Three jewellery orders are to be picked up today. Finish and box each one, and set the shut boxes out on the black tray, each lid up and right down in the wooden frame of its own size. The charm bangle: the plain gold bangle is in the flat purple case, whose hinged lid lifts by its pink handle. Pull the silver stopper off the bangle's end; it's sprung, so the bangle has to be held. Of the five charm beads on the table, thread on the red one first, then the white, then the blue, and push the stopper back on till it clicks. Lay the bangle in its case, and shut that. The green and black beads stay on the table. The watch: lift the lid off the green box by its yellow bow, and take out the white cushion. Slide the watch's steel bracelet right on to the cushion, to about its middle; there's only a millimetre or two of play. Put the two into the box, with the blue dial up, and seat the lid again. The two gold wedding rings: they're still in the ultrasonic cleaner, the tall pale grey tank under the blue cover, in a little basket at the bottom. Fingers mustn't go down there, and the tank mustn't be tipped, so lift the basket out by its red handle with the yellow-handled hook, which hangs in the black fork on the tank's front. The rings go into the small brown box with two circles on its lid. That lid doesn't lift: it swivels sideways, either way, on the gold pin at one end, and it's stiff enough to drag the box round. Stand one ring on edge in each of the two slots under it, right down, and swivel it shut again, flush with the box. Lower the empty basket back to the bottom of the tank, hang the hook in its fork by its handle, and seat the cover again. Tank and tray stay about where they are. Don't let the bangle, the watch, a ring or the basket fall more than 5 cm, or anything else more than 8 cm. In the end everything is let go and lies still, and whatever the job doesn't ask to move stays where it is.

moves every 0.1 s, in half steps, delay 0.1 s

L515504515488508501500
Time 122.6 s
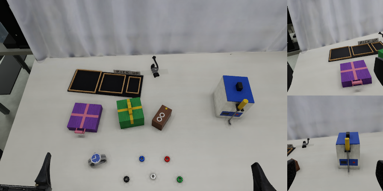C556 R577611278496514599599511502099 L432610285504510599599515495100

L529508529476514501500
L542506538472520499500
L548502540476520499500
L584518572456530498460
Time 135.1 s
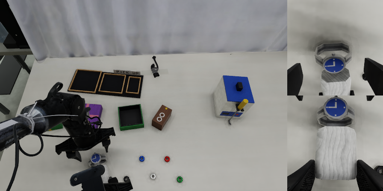C556 R470654275482585550594500533050 L463649296507598480594500534073

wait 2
R498508508 L504526500482502493500
R497516514502502500490 L506554500463506486500
R497524520 L508566492467506488500
R497532522 L505564484482504491500
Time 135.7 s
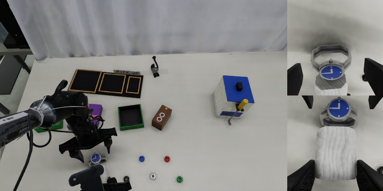C556 R469654275481585550594501534050 L464654295510594469594501533073

R501528520 L503540488496502494500
R505520518 L502522496
R505512514 L500510500
R505510512 L498506500
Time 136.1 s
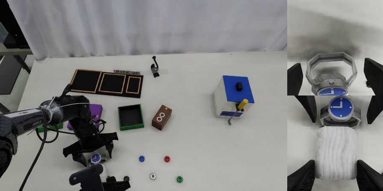C556 R468657276481585550594501535050 L464660294512592463594500533073

R507510512 L498504500
R507510512 L498504498
R507510510 L498504498
R504506506
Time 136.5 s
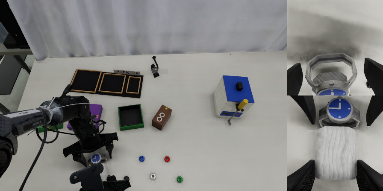C556 R468658278482584550594500534050 L464660294512592464595500532073

R502504502 L500500500500500500472
L500500502500500500472
L500500500500500500484
L500500500500500500490
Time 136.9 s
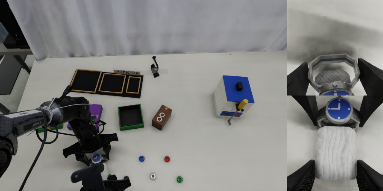C556 R468658278482584551594500533050 L464660293513592464595500532057

L500500500500500500490
L500500500500500500490
R502500506
R503502510500504498490
R502502508
R502500504
